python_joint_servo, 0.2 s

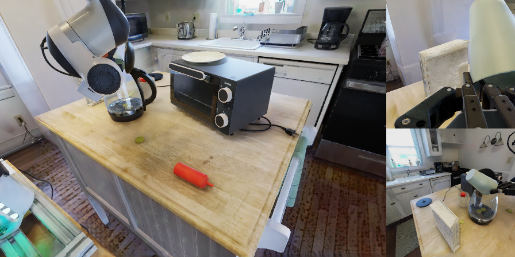R joints -35 -4 19 -159 102 105 28, 452 114 211, 53 83 -15, 84 -54 -5, 9. Camera 33 -565 399, 69 47 -55, 54 -84 -4
arm.servo_j([-0.614, -0.063, 0.340, -2.773, 1.773, 1.833, 0.490])
arm.gripper.move(0.009)

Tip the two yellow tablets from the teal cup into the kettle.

arm.servo_j([-0.613, -0.057, 0.342, -2.782, 1.772, 1.841, 0.479])
arm.gripper.move(0.000)
